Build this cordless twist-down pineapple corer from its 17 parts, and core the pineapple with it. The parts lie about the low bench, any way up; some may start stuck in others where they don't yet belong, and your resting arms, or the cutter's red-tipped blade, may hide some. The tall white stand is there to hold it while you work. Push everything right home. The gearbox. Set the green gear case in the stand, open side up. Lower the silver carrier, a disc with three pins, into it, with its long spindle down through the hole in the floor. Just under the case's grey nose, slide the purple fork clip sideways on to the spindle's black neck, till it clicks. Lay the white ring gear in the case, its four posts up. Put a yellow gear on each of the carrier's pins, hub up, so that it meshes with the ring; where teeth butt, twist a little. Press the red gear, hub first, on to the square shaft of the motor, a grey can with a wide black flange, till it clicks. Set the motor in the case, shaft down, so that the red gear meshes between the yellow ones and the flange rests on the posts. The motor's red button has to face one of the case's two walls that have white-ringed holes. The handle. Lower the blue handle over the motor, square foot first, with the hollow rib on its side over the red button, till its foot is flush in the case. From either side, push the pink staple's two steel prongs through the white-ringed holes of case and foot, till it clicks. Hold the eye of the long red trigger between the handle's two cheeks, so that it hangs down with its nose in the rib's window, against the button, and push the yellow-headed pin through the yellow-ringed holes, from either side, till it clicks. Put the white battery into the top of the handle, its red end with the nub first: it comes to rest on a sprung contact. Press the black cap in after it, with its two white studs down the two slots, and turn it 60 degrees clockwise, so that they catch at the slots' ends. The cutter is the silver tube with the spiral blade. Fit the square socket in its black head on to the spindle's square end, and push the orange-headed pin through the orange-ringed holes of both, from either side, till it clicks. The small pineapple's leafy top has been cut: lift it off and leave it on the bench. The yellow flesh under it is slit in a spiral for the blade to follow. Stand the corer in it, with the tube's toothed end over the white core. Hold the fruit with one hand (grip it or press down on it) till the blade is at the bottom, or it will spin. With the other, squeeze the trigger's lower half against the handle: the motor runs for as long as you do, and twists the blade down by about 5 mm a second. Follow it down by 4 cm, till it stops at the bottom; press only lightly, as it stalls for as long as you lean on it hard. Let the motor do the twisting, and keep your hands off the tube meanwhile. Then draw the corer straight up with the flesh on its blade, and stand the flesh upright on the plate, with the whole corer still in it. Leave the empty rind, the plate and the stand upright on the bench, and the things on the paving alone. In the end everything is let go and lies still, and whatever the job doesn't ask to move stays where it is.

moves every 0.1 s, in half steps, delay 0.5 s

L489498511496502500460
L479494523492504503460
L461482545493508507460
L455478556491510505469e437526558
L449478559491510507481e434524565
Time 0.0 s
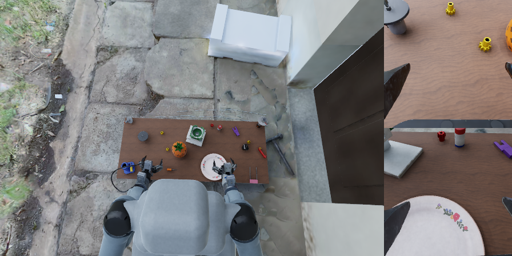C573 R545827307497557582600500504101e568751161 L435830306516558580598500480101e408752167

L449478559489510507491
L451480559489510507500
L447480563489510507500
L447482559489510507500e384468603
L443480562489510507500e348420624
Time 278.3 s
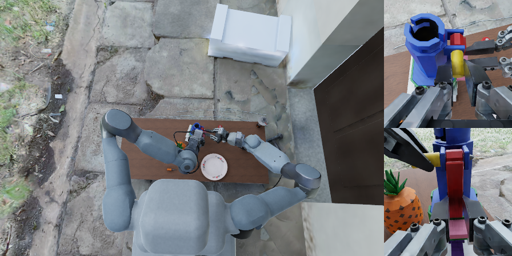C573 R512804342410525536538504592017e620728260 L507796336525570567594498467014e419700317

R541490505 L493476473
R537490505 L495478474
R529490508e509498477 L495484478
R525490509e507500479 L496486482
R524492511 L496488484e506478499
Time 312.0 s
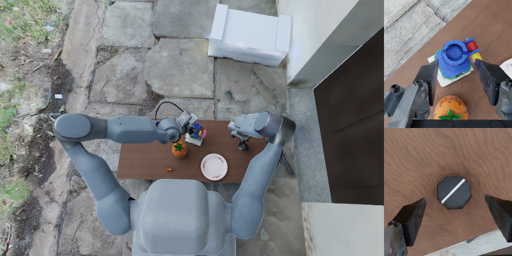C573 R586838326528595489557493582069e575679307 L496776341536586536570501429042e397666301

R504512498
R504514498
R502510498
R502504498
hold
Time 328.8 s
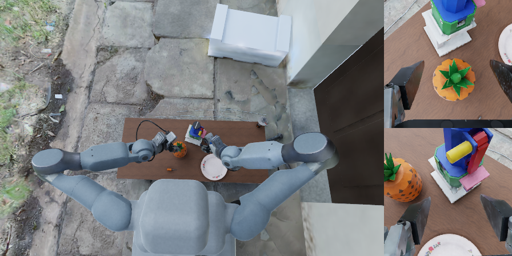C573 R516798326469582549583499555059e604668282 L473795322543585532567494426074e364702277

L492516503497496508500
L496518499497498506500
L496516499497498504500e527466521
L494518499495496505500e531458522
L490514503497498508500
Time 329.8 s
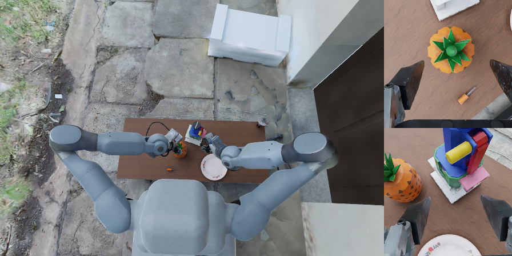C573 R516798326469582549583499555059e604668282 L471800317521596520573498431074e380691296

hold
hold
hold
L500510504
L503520508
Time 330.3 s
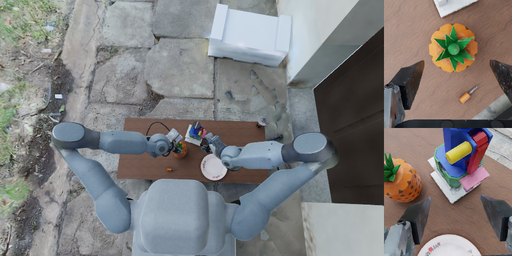C573 R516798326469582549583499555059e604668282 L471802317519596519573499431074e382689298

L505534507
L505538505e527498521
L502536504e529492521
L499524506
L499518508
L502518504
L500518502
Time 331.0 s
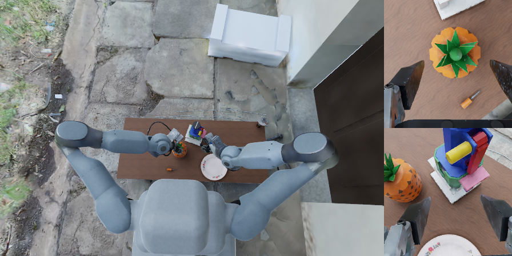C573 R516798326469582549583499555059e604668282 L472807319520596519573499432074e385690300

L500518500e517492510
L500514500e517486510
L499510504
L501510506
L500508502
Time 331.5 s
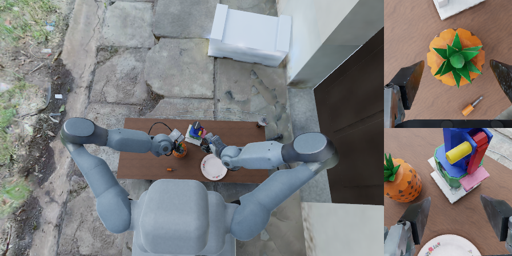C573 R516798326469582549583499555059e604668282 L473811320519596520573500432074e389690303

L498506498
hold
hold
L500502500498498500460
L500502498498498500460
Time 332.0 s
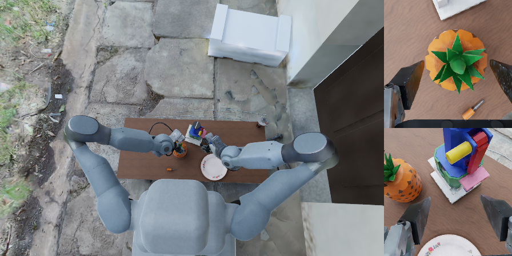C573 R516798326469582549583499555059e604668282 L473814321519596520573500432074e391689305

L500500500500500500460
L502500500500500500468
L500500500500500500479
L500500498500500500480
L500500498500500500480
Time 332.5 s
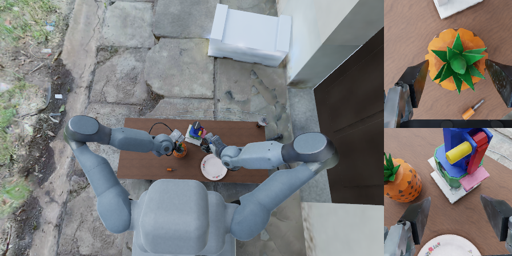C573 R516798326469582549583499555059e604668282 L473814321519596519574499432045e391689305

L502500498500500500480
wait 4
L500490500
L500480500
L499458504
L497442508
L479446525
L460460537e469456466
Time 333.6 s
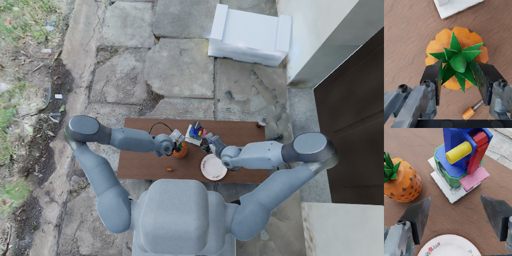C573 R516798326469582549583499555059e604668282 L473814320518596519574499432033e391688304

L445482547e472462467
L436498552
L441504546500496502490
L447518541
L449530543502496500490e497490494
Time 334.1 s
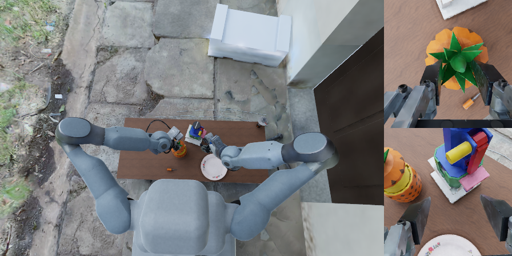C573 R516798326469582549583499555059e604668282 L469804322519596518573498432033e386683300

L452534534e508484501
L454540532
L458548534
L457556528
L461550523e512512515
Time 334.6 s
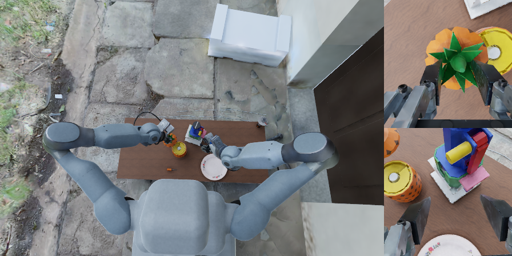C573 R516798326469582549583499555059e604668282 L457808332520596519574498433033e381680295

L469542522e516504514
L472534520
L478528515500498502490
L481522512
L487516510
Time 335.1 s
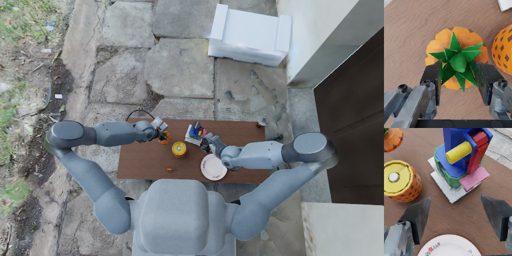C573 R516798326469582549583499555059e604668282 L448818339519596519574499433033e382682296

L489512509
L491512507e511496509
L491512509e511496509
L487510510
L489508511
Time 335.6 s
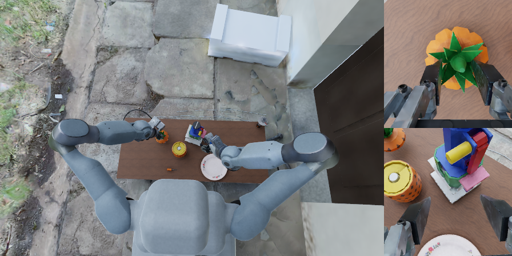C573 R516798326469582549583499555059e604668282 L443825342518596519575499434033e384684298

L493508505
L494504503
hold
hold
hold
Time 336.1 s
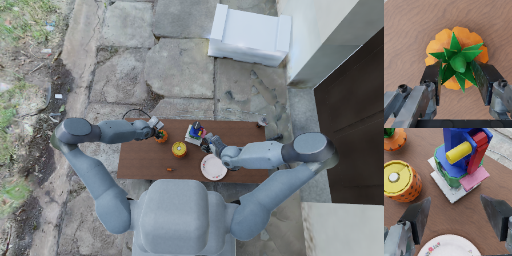C573 R516798326469582549583499555059e604668282 L441828344518596520575499434033e385685300

hold
L498508502
L498516502500500502490
L500522498
L500520500500502502490
L500516500
L500514502500502502490
L500512500
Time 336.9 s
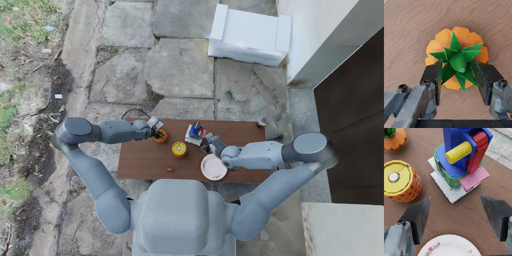C573 R516798326469582549583499555059e604668282 L440830344518596520575500434033e386686300

L500512500
L500514500
L500510500
L500506502
L500504500
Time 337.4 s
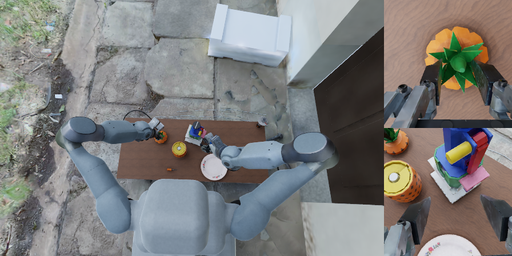C573 R516798326469582549583499555059e604668282 L440834344517597519574501433033e388688302

L500504500
L500504500
L500504500
L498504498
L498504498
L500504498
L500504498
L498504498
L498504498
L500504498
L500504498
L498504500500502502514
L498502500500502502511
L498494498500500500509
L496484497
L493452491
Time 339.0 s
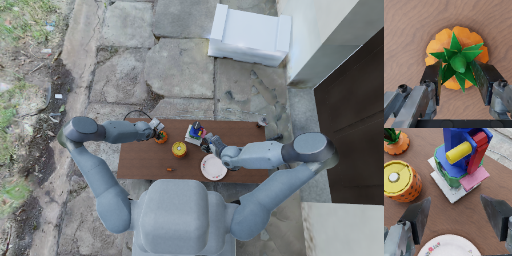C573 R516798326469582549583499555059e604668282 L440836344517597519574501433033e388689303

L490424487
L493430491
L495452493
L497478492
L500492496
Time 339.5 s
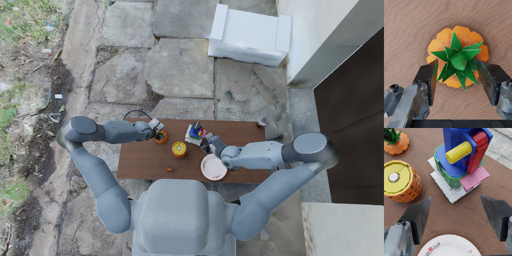C573 R516798326469582549583499555059e604668282 L439832343516597519574501432043e387687301

hold
hold
hold
hold
hold
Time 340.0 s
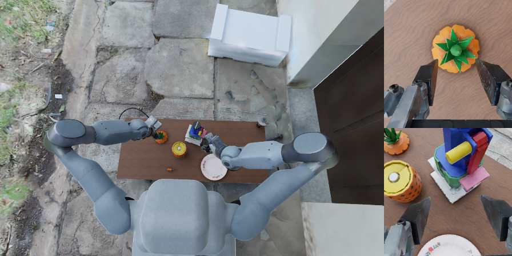C573 R516798326469582549583499555059e604668282 L439822342517597520574501432043e383680296

hold
R517502506500500500493
R532502512498502498493
R555504521496502497495
R566502528496502497500
R572504531498504496500
R570502531497502494500
R572504529495502495500
R573502533496502497500
R574504531495502495500
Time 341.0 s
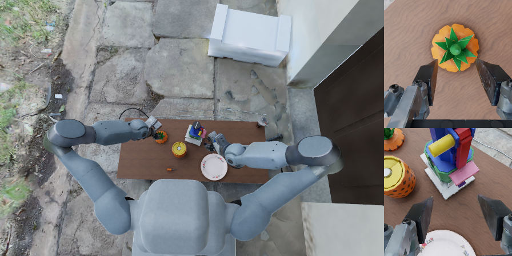C573 R524799328470584546583499555053e607667277 L438822342517597520574501432043e383680296

R575504533495502495500
R572504531495502495500e515502476
R576504531497504494500e515504478
R572502531498504496500
R572502531496502497500
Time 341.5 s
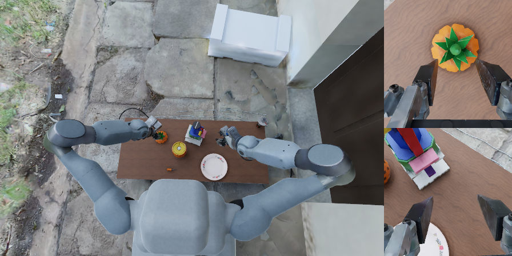C573 R541800335474587542584499554053e611664269 L438822342517597520574501432043e383680296

R574502531495502495500
R576504531495502495500
R574504529495502495500
R576504531495502495500
R574506527495502495500
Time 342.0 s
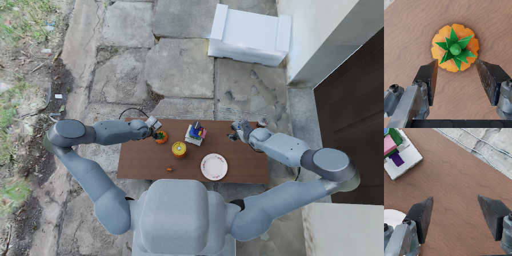C573 R557801341477589539584498554053e613664266 L438822342517597520574501432043e383680296

R574508527495502495500
R574508527493502495500e501514512
R576506529493502493500e500516512
R572504531495502495500
R570504529496502497500
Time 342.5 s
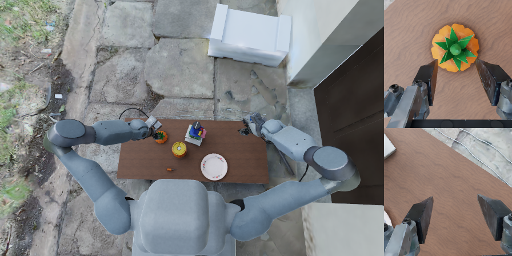C573 R574802348480591536585498553053e613664266 L438822342517597520574501432043e383680296

R572506529495502495500
R572504529495500495500
R566504528497500494500
R558504525497500494500
R543502519
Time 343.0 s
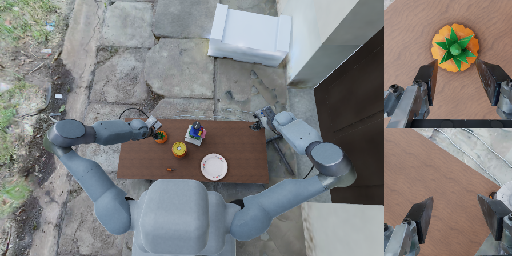C573 R594804354484594530586498552053e612667270 L438822342517597520574501432043e383680296

R534502518498500498500
R528502515
R520500512
R513500508500500498500
R511500509
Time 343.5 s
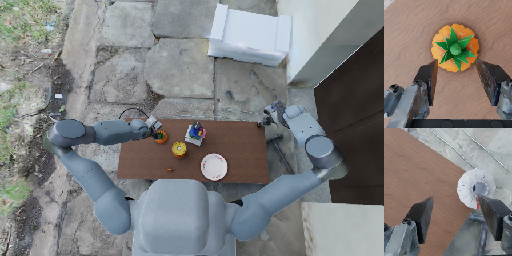C573 R609805360488596527586497551053e610671276 L438822342517597520574501432043e383680296

R511502507
R513502506498500498500
R511500507
R509500507
R504500503
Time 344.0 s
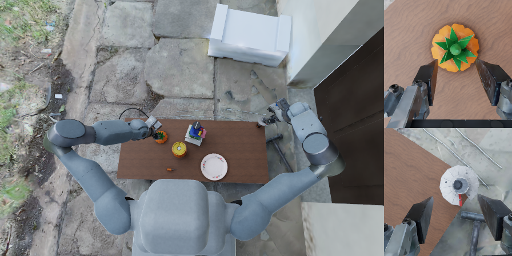C573 R614806362489596526586496551053e609673278 L438822342517597520574501432043e383680296

hold
R496500502
R496500502
R496500502
R496498502
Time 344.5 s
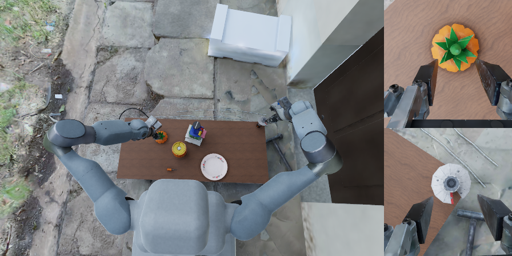C573 R617806363490596525586496550053e608674280 L438822342517597520574501432043e383680296

R494498503
R494498503
R496498502
R496500502
R496500500
R496498500
R496498502
R493510505500496500500
R491520505
R487534506500494500500
R489536507
R489532507500494500500
R491522507
R493518507
R493516507
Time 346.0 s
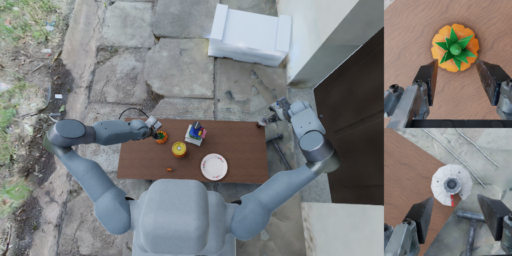C573 R616809364489596525585496552053e608676281 L438822342517597520574501432043e383680296

R493516507
R493514507
R495510505
R495510505
R495512505
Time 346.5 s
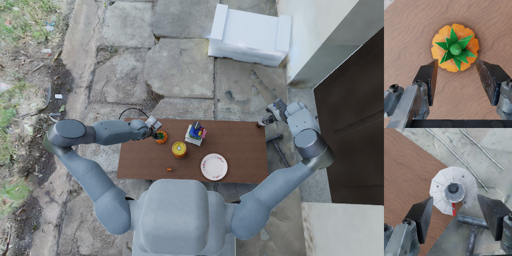C573 R615816365489596524584496554053e607680285 L438822342517597520574501432043e383680296

R495508505
R495502505
R495500505
R494500503
R496500502
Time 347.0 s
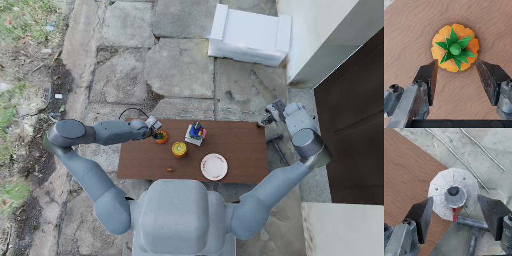C573 R614819365489596524584496554053e606682286 L438822342517597520574501432043e383680296

R496500502
R496500502
R496500502
R494500503
R496500502
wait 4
R498500500500500500461
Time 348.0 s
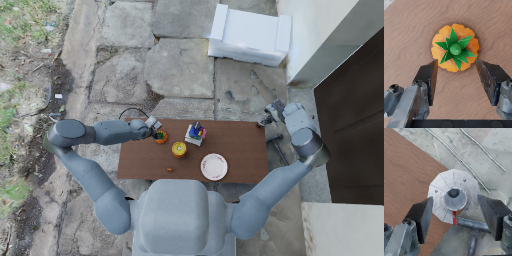C573 R614819366489596525584496554053e606683287 L438822342517597520574501432043e383680296

R498500500500500500461
R498500500500500500472
R498500500500500500489
R498500500500500500489
R500500500500500500489
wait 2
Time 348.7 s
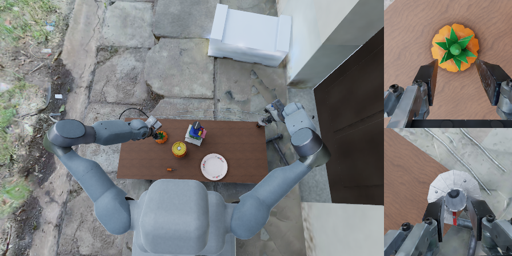C573 R614819366489596525584496554026e606683286 L438822342517597520574501432043e382679296

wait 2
R500488500 L504492498498498496509
R500476500 L507484495495498491509
R498454496500500502490 L517468490489494479506
R497440490 L523456487487492473500e474480467
R479448474503502512490 L521450493488490471500e476480467
R459464459507504521490 L519452494488492471500
R467484460504504518490 L510470497492494481500
R461490463504504518490 L508478497492494485500
R451490460509504523490 L515476490492494481500
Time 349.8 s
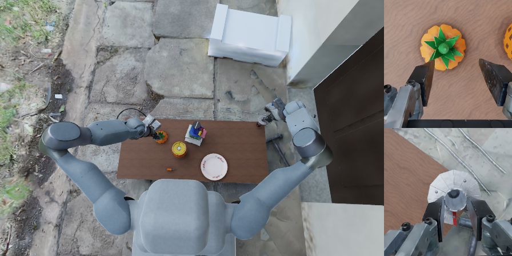C573 R612812365488596525584497555026e607679283 L442817338529595512575486436051e378678292

R449494448507504525490 L513474492492492481500e492494487
R447494446507504525490 L515480494491492479500e497496494
R443490451509504527490e541522424 L513486494491494479500
R447492448507506525490e541528422 L511492493490494481500
R445492448507506525490 L513494490490494481500
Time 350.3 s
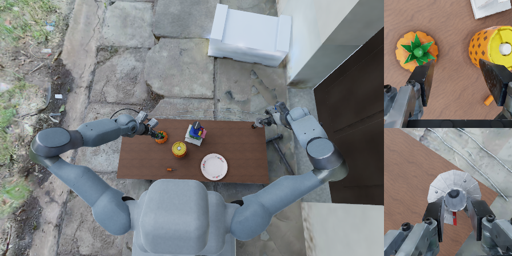C573 R602806357472591531585508552026e615675271 L447810335547588506574465442051e373677286

R442490453509504525490 L515494490489494479500
R445492450507504525490 L515494492489492477500
R445492450507504525490 L515494492489492479500
R443490449509504527490e526572400 L517494490489494479500
R443492449509504527490e517562413 L517494492491494479500
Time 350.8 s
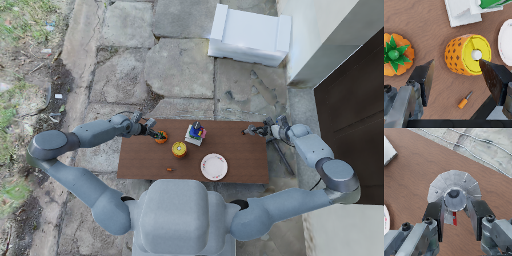C573 R588804344455581538584524550026e624680253 L451806331562579501569447450051e371679284

R436490460507504527490 L515496492491492479500
R435488464507504525490 L517494490489492477500
R439492461507504525490e500490512 L517494490489494479500e501522508
R437496462507504525490e501508506 L515496492490494481500
R431500462505502524490 L515496490489494479500
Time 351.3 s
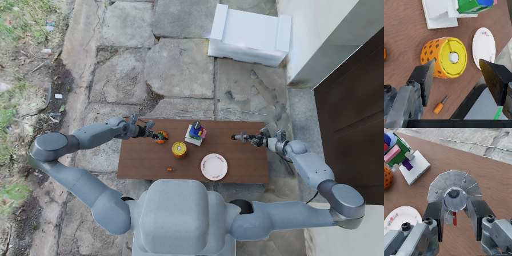C573 R575803331440566545579538549026e629690236 L457805328576565498559430460051e369684283

R428498469505504526490 L515496488489494479500
R429492477507504527490 L515496490491494479500
R429490481507504527490 L517494492491494479500
R430486487509504527490e462640390 L515496490489494479500
R428486487509504525490e451634399 L517496490489494479500
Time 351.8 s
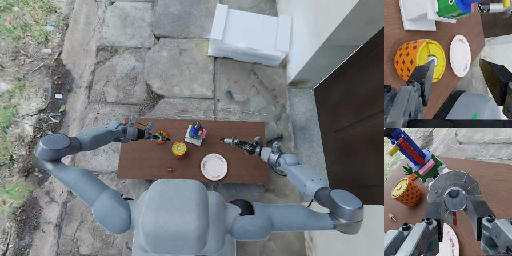C573 R559800323429548552571551549026e629698229 L462803324587548497546416471051e368691284

R432482488509508527490 L517496490489494479500
R430484487509506527490 L517496488489494479500e500540500
R427488483509504527490e437596445 L517496490489494479500e500540498
R425490481507504525490e424600441 L517494490489492479500
R432490486507506525490 L517494488489494479500
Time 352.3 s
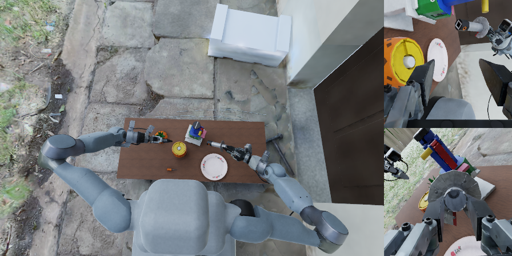C573 R541798318423528557559563550026e624724210 L467802321595531499530406481051e368698285

R438488488509504523490 L517494488492494481500
R446494487507502521490e425568465 L515498492492494483500
R454498488504502518490e421562462 L511498493492496487500
R467496496504506514490 L509500493495498489500
R475498495503504510490 L508496497497498490500
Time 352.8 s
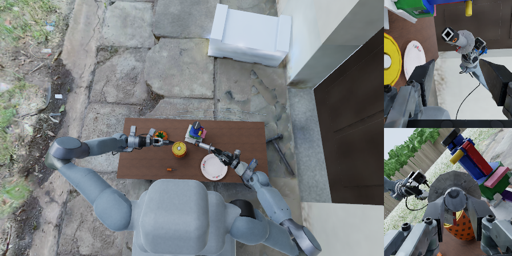C573 R524795314422505562547571553026e609746195 L472799317599512502512401492051e369707286

R479498493503500508490e445530477 L506500497497498494500
R481498494501500506490e436534474 Le495514489
R488496500501504506490 Le493512489
R487498496503502506490
R483498494503500506490e446524485
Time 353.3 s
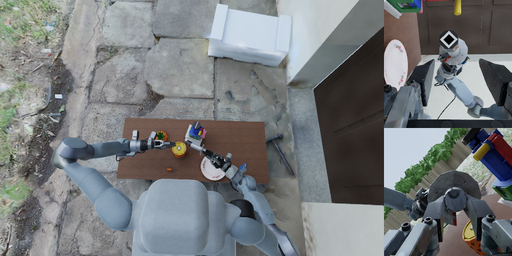C573 R514793311423492564538574555026e595759189 L476798315600500505501400499051e371713287

R483500494501500506490e433528480
R490496501501502506490
hold
Re483506496
Re483506496
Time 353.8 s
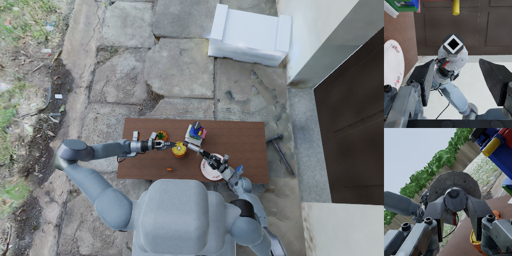C573 R509793309424488563535575557026e585764185 L476798315600499506499400499051e370714286

hold
hold
hold
hold
hold
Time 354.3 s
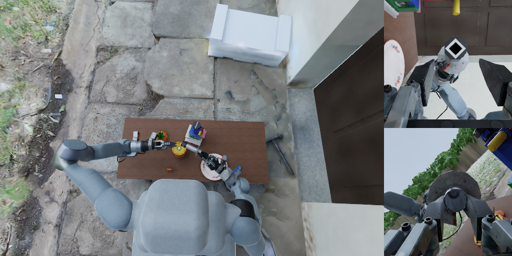C573 R508793310424486564534575557026e577767183 L476798315600499506499400499051e370715286

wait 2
L512500500
L524500501
L538496501
L542494499
L536494497e504510501
L526496499e500508498
L522496499
L520498499500498500500
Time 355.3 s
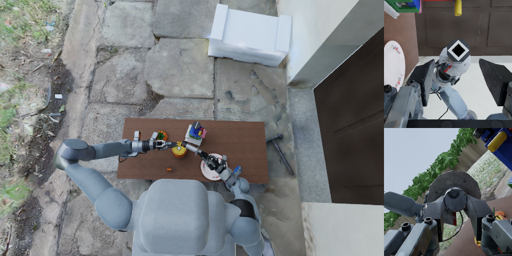C573 R508793310424486564533575557026e576768183 L480799315600500506500400499051e371715287

L520498499
L518496498
L514496498
L514496498500500500467
L514498500500500500467
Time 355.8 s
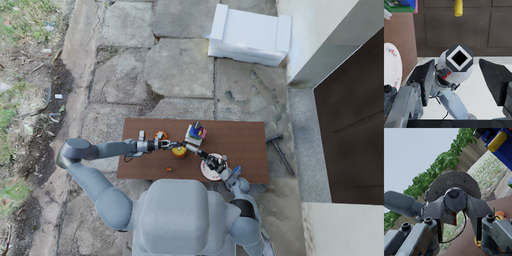C573 R508793310424486564533575557026e576768183 L486799315600500507500400499051e372717288

L512496500502502498476
L508498499502502500489
L506498499500500500489
L504498498500500500489
L504498498
